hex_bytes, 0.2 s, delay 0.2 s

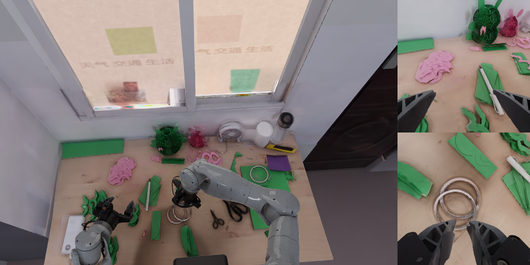R -69 1166 328, -25 96 -14, -68 -7 73, 21. L -320 1127 317, 18 59 79, 98 -3 -21, 79. Camera 1246, 0 87 50, 100 0 0

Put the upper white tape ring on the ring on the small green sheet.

83F84B82384C787641BE4800800800800800800000
